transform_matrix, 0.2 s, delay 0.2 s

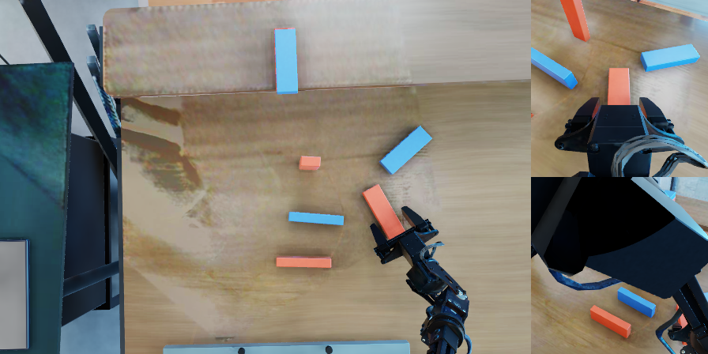R 316 -173 21, 66 36 -66, 49 -87 0, 55. Camera 352 1 845, 5 4 -100, 0 -100 -4
matrix: 0.578 0.485 0.656 0.316 0.321 -0.874 0.364 -0.173 0.750 0.001 -0.661 0.021; gripper: 0.055

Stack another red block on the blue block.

matrix: 0.575 0.485 0.659 0.317 0.317 -0.874 0.368 -0.173 0.755 -0.003 -0.656 0.018; gripper: 0.018
